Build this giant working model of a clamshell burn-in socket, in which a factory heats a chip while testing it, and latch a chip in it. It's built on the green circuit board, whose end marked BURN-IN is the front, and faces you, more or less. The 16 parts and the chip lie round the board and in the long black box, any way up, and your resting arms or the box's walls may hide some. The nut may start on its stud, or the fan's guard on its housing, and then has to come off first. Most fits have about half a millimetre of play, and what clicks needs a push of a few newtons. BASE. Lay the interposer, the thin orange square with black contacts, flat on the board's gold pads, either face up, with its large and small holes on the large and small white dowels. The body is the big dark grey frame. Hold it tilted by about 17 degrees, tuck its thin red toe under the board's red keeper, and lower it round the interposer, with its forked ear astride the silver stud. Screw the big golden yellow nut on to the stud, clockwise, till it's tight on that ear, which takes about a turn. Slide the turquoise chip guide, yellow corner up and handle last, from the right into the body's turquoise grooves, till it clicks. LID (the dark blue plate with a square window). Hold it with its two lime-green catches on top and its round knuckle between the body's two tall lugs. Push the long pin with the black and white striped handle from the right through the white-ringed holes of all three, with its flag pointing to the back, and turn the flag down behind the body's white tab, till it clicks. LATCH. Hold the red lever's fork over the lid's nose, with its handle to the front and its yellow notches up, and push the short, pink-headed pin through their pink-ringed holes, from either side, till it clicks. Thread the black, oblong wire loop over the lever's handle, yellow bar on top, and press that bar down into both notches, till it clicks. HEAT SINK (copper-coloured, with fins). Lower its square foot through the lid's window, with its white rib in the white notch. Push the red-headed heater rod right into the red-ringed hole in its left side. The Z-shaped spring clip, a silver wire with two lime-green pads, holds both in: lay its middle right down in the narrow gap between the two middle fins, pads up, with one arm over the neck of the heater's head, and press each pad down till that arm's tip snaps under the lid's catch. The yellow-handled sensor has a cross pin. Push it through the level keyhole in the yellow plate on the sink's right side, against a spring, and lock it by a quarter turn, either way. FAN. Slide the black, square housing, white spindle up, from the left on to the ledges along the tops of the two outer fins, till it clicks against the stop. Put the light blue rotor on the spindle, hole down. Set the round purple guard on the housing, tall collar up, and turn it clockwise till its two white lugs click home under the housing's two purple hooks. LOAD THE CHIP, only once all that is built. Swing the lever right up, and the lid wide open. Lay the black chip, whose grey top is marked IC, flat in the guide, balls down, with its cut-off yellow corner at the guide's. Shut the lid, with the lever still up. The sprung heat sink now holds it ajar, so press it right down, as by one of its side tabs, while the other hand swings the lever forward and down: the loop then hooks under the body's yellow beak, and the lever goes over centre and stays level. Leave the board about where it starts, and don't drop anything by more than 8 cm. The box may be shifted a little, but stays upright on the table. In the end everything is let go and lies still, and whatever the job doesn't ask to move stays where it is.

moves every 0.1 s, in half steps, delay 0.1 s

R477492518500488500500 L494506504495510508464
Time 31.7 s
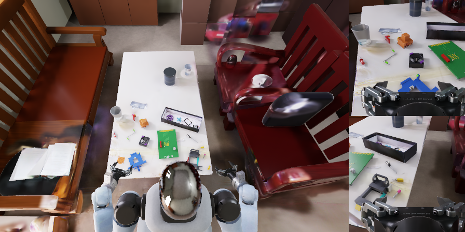C558 R586808349474560576595503530104e584765206 L423805351520558579597499476104e432768204

R453484535500474500500 L489514509491520513464
R453484537502474500500e587498539 L485512511493520514473e408476519
R455486537502476500500e591492545 L483512511491520513491e406468523
R449486538500472498500 L483520507489522515500
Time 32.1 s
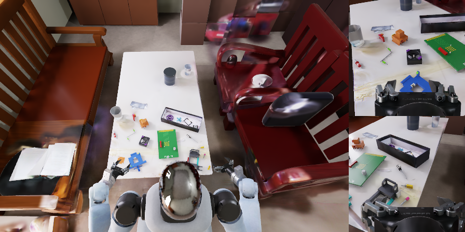C558 R578805356463560571590503544104e595766212 L422807352525563573593505464069e421765207

R457486533500476498500 L483514509491518513500
R457486535500476500500 L483514509491520513500e423466532
R449486540500472500500e590484581 L483514511491524515500e413456540
R459486537502476500500e585472573 L485516507491520513500
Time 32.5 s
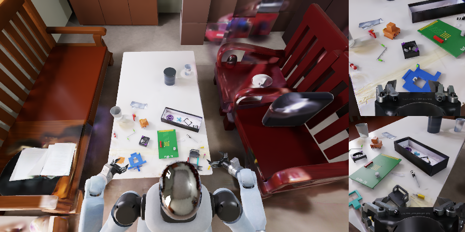C558 R568802363451560563580502560104e610766224 L420810354529570565585511449068e405759213

R459490533500476498500 L485516507491518513500
R451488538500472498500 L485518509489522515500
R457484535500476500500 L487514511491520511500e439456543
R459486537500478500500e565454593 L485512511493520512500e442452546
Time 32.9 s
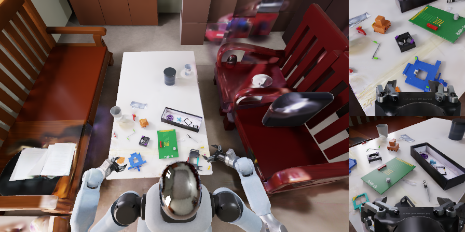C558 R558799370440560553567501574104e626761242 L418813356531577555575515436068e391752222

R451484540502472498500e572436612 L483518507489522515500
R463490535502476496500 L486516505491518513500
R461488535500478500500 L485516509491520513500
R451484540500472500500e524472610 L485518509489522515500
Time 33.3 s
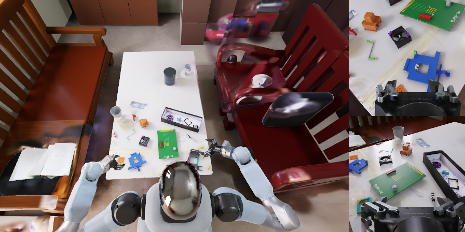C558 R547796377430560540551501586104e637753263 L415817357531584544562518423068e380743233

R461484539502476498500e515480597 L485512511493520514500
R486494523500490498500 L485514511491522513500
R497500508 L479520512487528519500e458434581
L477520516486530521500e459426595
